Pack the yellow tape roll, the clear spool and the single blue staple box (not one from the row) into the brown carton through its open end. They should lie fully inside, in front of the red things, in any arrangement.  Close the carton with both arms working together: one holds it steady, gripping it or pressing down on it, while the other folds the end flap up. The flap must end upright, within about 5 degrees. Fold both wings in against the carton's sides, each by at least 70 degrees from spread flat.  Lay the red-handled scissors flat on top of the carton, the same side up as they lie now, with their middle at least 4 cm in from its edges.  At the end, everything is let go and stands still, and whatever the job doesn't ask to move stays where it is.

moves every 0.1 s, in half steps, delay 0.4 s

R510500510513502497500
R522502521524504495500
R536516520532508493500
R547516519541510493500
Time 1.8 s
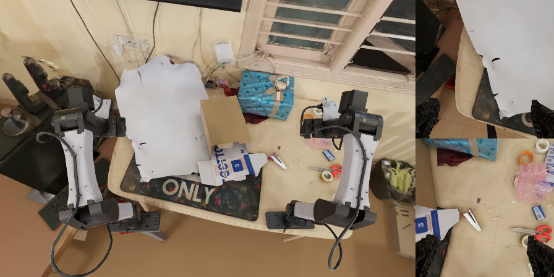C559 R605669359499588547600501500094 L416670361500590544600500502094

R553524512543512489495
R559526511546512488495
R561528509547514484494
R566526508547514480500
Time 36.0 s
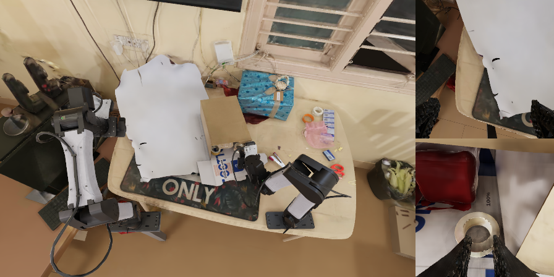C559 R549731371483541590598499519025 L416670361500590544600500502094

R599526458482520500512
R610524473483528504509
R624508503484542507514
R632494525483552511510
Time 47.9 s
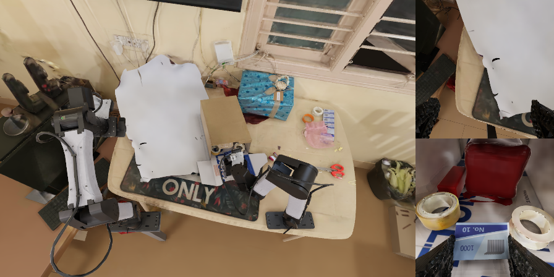C559 R533735366477536590597497526053 L416670361500590544600500502094

R499508512500502500514
R496500507500502500514
R495500505500500500510
R495498505
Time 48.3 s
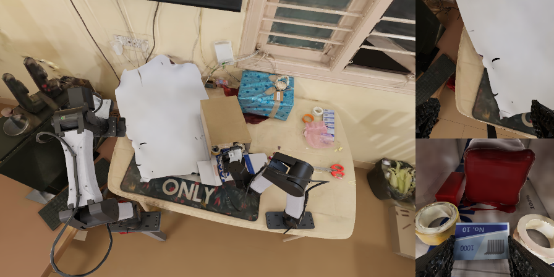C559 R531735370479535591597498523053 L416670361500590544600500502094

hold
hold
hold
hold
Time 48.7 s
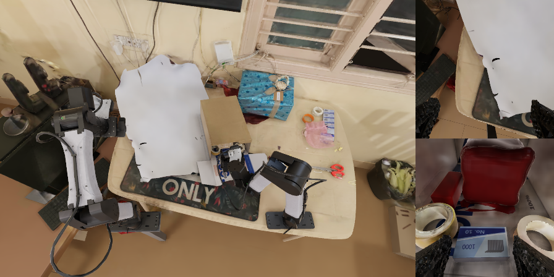C559 R531735371480535591597498522066 L416670361500590544600500502094

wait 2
R500506500
R502506498
R502504498
hold
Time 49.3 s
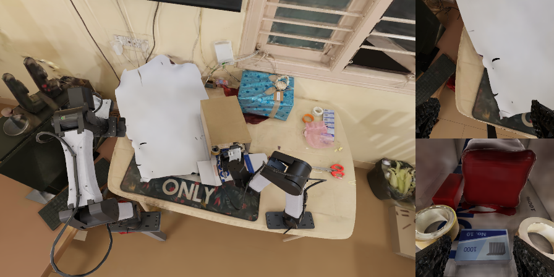C559 R530735372479535592597499522066 L416670361500590544600500502094

hold
R508512473493492492500 L509502506505506507500
R516520446489486485500 L518506512507512516500
R518516418484472478500 L547512519509528523500
R516504399481458473500 L571512524512538529500
R511486402485454476500 L594514521515548532500
R513476415488454479500 L607516517515554532500
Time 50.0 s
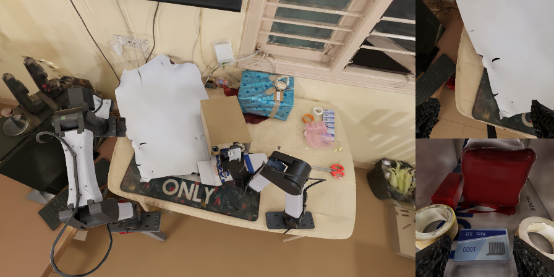C559 R531736371480535591597498522066 L416671362500590544600500500094

R516476430490458481495 L611518506518554531500
R518478438490458481495 L612518502520554529500
R512460454495460485490 L611518490525552528500
R508444465499460485490 L612516484527552526500
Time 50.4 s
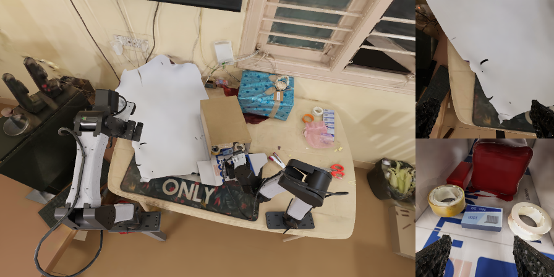C559 R534731361470540587594494535066 L431675364501589545597511477094

R514434474501464486490 L610514475527550524500
R514426483502464484490 L607512470530550523500
R511422494498466479490 L605516462530550521500
R510430500493468474490 L602522455529550519500
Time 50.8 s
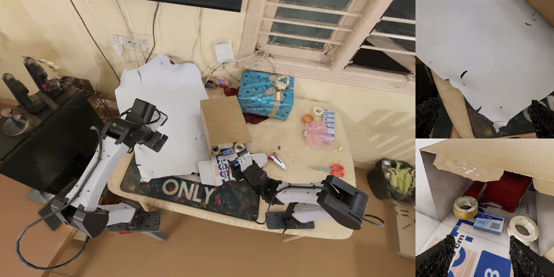C559 R536719355457538582587493548056 L453681361505588547581524446094

R505462515479468465490 L596516443531548515500
R505488526468470460490 L592510434534548512500
R500506537459472462490 L590516426535548510500
R498520538454472465490 L587522423537548510500
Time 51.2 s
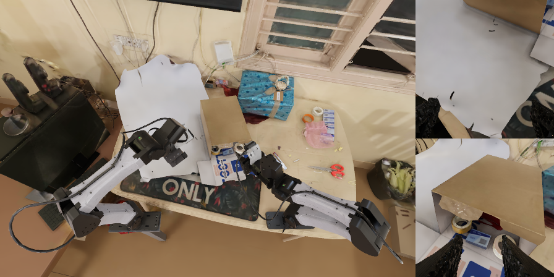C559 R540702358452534581583489555041 L473687352511585552556538426094

R496530536451470471490 L592522426539544511500
R494524538452470477490 L599522432541540511500
R491524539452470485490 L622518447543530509500
R490524537453470490492 L636516458543522508500
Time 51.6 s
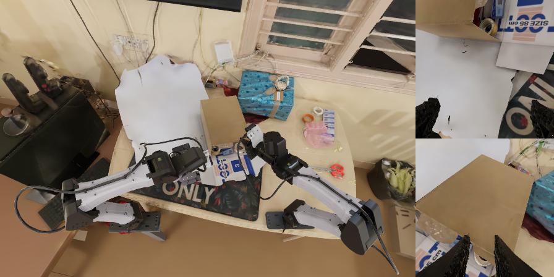C559 R543695371456554572578483561024 L492694335523580556523551417094

R489526543458472495494 L645516485544510504494
R485524550463476500495 L652506507544502495494
R479534538469480501495 L648508537543490491493
R474544523473482500500 L642512554543484491500
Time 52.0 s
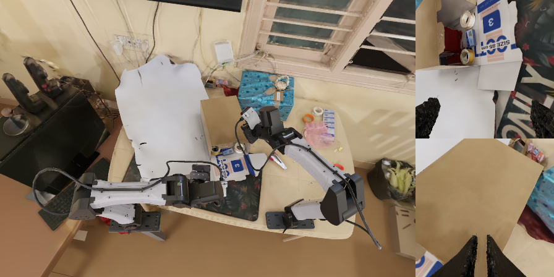C559 R544697383458570558573487567011 L507700323530574560501563422094

R472542498477484501500 L627524557539482492500
R472534488483484502500 L613534554532484495500
R480510496493490505505 L572542555524484501500
R486492507503496505500 L541546556519486506500
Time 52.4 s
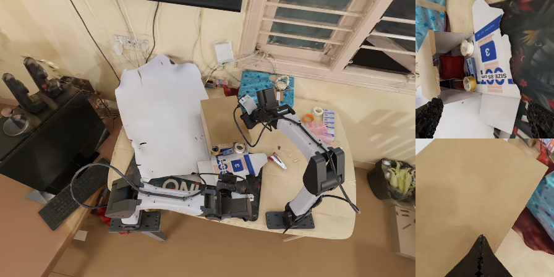C559 R543702398458579545570496572000 L532708322529563572495576435086

R487486505505496505500 L513540544510490508500
R487488503503496505500 L503536531504492509500
R487488501503494505500 L504518519505496505500
R487488501503494505500 L506508511
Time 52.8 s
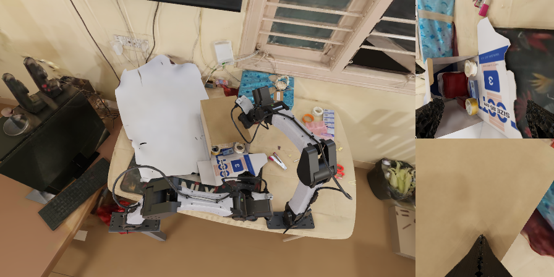C559 R542707399459581541569498573000 L547718328524557579498582442086

R487490501503494505500 L504504509
R487490501503496505500 L504504509
R487490501503496505500 L504504509
R487490501503496505500 L504504509
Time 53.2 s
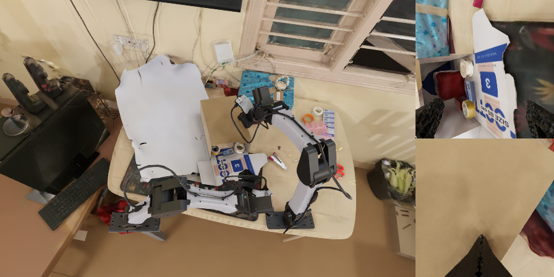C559 R542706399459581541569498573000 L547722331520557580497582442086

R487490501503494505500 L504504509
R488490499501494504500 L502502509
R488490499501494504500 L500498508
R488492499501496504500 L501494506
R488494497 L501494506
R488494497 L501494506
R488496497501494504500 L499496506
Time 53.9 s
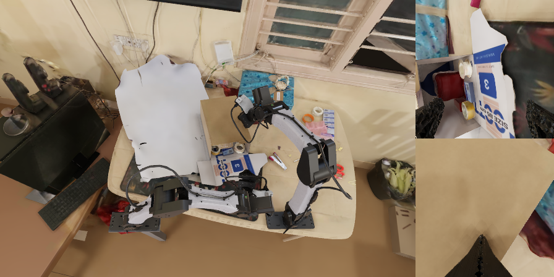C559 R542706400458581542569498573000 L547723331520557580496582443086

R488496497501494504500 L499496506
R488496497 L499496504
R488496497 L499496504
R489496495 L499496504
R489496495 L499496504
R491496496 L499496504
R491496496 L499496504
R491498496 L499496504
R491498496
R491498496
R491498496
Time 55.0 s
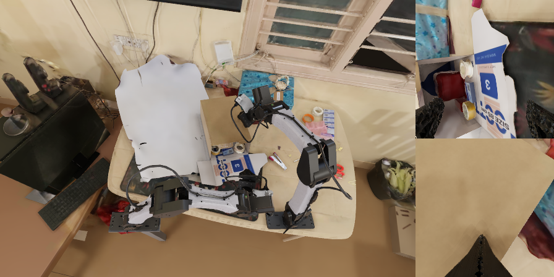C559 R542705400458580542569498573000 L547722332520556580496582443086

R491498496
R493498496
R495498497
hold
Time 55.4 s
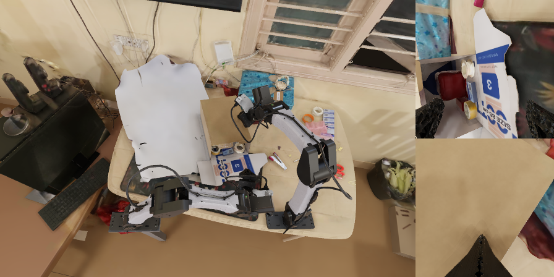C559 R542705400458580542569498573000 L547722332519556581496583444086

hold
hold
hold
R500510500497500497500 L501512504500498502500
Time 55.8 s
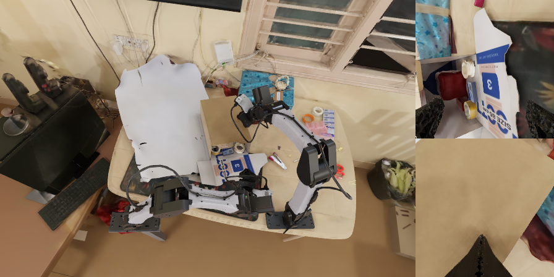C559 R541705400456580541568499574000 L547722332519555581496583444086

R500520502 L500524508499498504500
R500528502493502496500 L501540515498496508500
R501532504493502496500 L500548516498496510500
R505534497491502496500 L502542521498494508500
R508542490489502495500 L497532524499494506500
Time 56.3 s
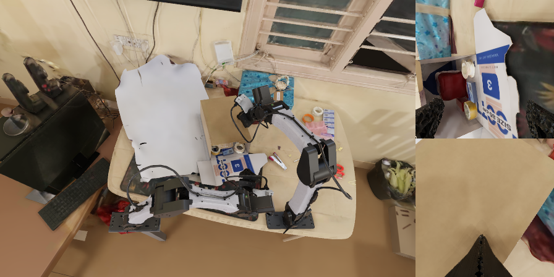C559 R541705400456580541567499574000 L548723332519555581496583444086

R509542488489502495500 L492516527500494502500
R507544487489502495500 L490504528500492500500
R507544487489502494500 L492486529499492496500
R507546485487502493500 L494468527500492492500
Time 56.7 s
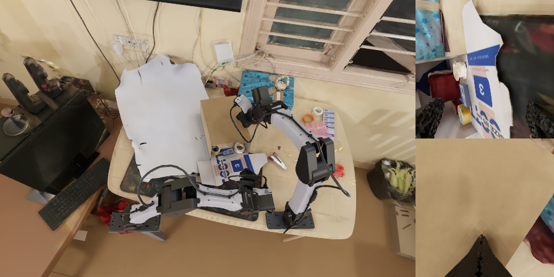C559 R541707400456580540567500574000 L548730335514556581494583444086

R509546486489502494500 L488466518499494494500
R509546488489502494500 L477466513
R509548488489502494500 L474450515500496492500
R509550486489502494500 L474432515501496488500
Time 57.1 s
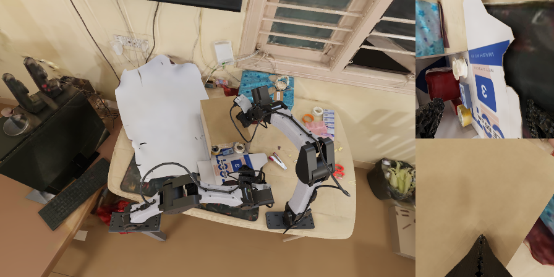C559 R541707401456580541567499574000 L547730340511556582496583444086

R511550486487502493500 L484398525503494478500
R512552484487502493500 L493372533505492470500
R512552482487502493500 L488374546505488468500
R510554482485502493500 L484380556505486470500
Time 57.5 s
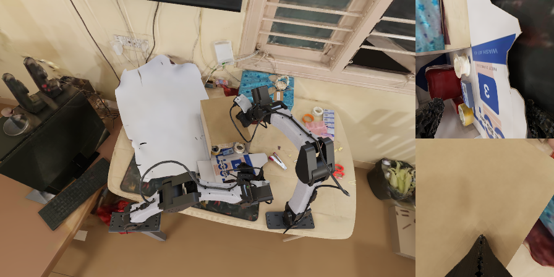C559 R540707401455579541567499574000 L545730343509556582498583444086

R513556480485502493500 L478394563504484472500
R513556480485502493500 L476404560505484477500
R513556480485502493500 L480424553504486480500
R513558478483502492500 L482442551503488484500
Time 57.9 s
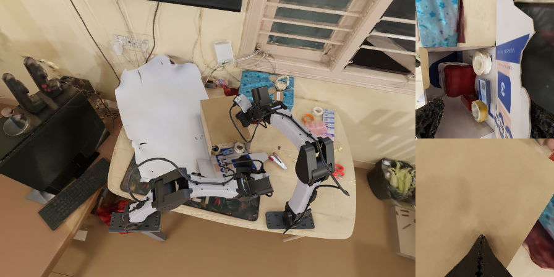C559 R540707402455579542567499574000 L544718348511554583508583445086

R513560476483502492500 L481450547503488486500
R513560476483502492500 L482452545503488488500
R511562476483502492500 L487456538503490488500
R514564474484502490500 L489466532502492490500
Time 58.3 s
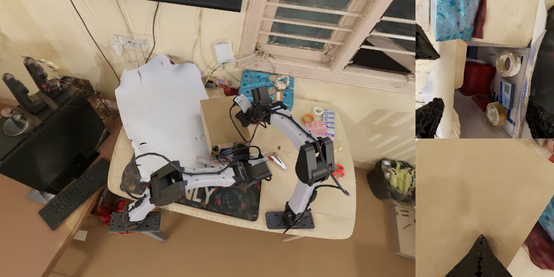C559 R540707402455578543567498574000 L542711358508552585519583447086

R514564474482502490500 L488478526501494494500
R516566475482504490500 L489484522501494496500
R518566473482504490500 L493486515
R518568473482504490500 L496488507
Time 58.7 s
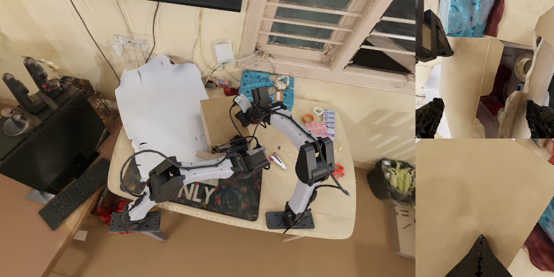C559 R540707403454578543567498574000 L540707366505551586526583450086

R519568471480504489500 L498492479500504500500
R519570471480504489500 L500492455498510502500
R523544462480504489500 L514484425499516494500
R525518452480504489500 L530474400499524485500
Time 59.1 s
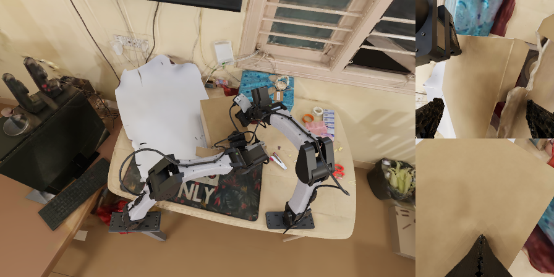C559 R539707403454577544567498574000 L538705370504550587529582451086

R523482452487502493500 L532464384491528467488
R521446451497502497500 L527456387482530451488
R531418454515500505500 L493464421474522441480
R539396462534498514500 L470474450471514436486
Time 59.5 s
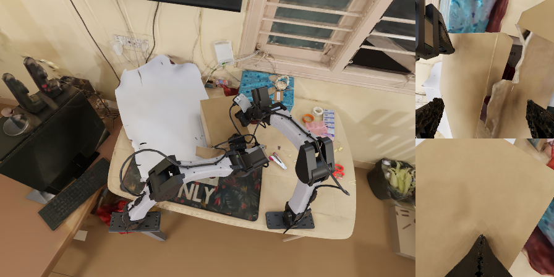C559 R539707403453576544567497575000 L539708365505551586524583449086

R562422452537500518500 L456482466469510436477
R582452453537504518500 L457486470468508433484
R591480450535506518500 L460484467468510430476
R589486450535506516500 L461482463469512426484
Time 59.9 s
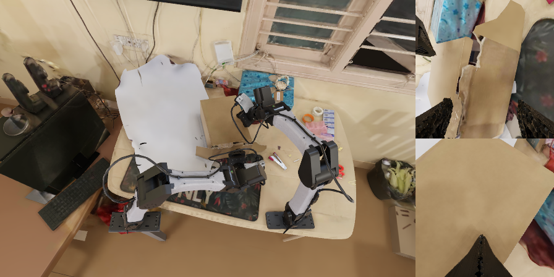C559 R541699398452574547566496575000 L537708349524555580529575440061

R587482448542506515500 L461482465470512424477
R586480445546508514500 L462478469471512420485
R577490439547506510500 L460478479471510416484
R565498437547506508500 L456478486472510414491
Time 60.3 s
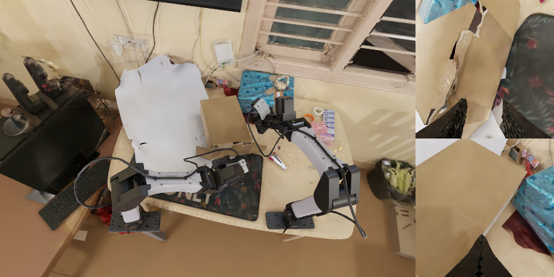C559 R555696390449563558570491571000 L526711347534559573542560432035

R548514431544502506500 L452486506473504418490
R535528426542500503500 L452492522476500423500
R517546424536496502500 L457506529479496438500
R505560421531492501500 L461518526481496449500
